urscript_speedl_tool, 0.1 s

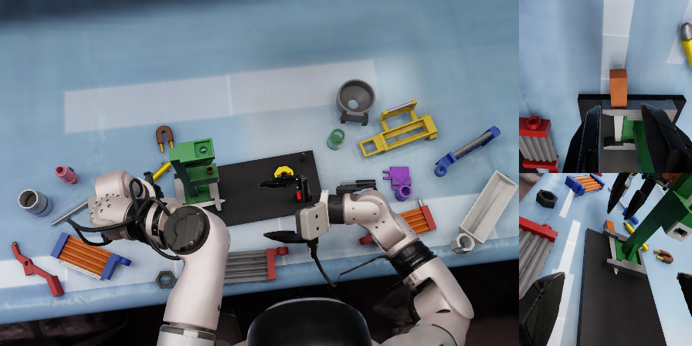R 14 860 181, -96 28 5, -9 -47 88, 83. L -177 897 193, 23 97 5, -23 0 97, 30. Camera 952, 0 96 28, 100 0 0

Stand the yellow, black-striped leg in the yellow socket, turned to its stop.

speedl(in_tool([0.000, 0.000, 0.000, 0.00, 0.00, 0.00]), a=5) # right
rq_move(0) # right
speedl(in_tool([0.014, 0.012, -0.008, -0.05, 0.06, -0.01]), a=5) # left
rq_move(159) # left
